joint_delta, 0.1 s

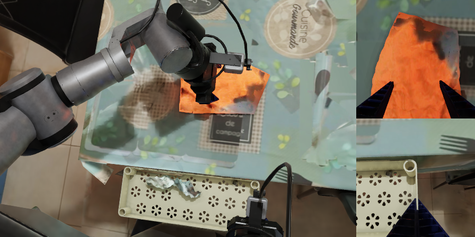R joints -25 -59 97 -121 25 61 8, 172 -189 -31, 52 15 -84, 27 -96 -1, 2. L joints -54 17 -41 -56 53 67 129, 440 12 19, 9 -34 -94, -96 -27 1, 84. Camera 220 -149 858, 11 26 -96, 37 -90 -20

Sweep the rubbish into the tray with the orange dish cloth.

R500500500500500500500498 L471488512568516485539499
